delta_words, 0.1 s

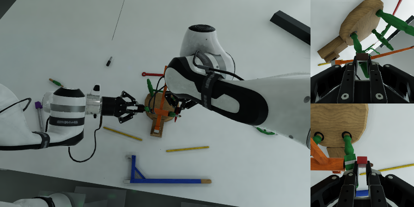R 100 635 291, -8 97 -24, 98 3 -21, 15. L -57 651 305, 91 39 12, 16 -62 77, 22. Camera 756, 1 89 45, 100 -1 0

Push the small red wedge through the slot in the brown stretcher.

R tipaway 0 close 12 L left 1 down 2 near 1 tipaway 0 close 18
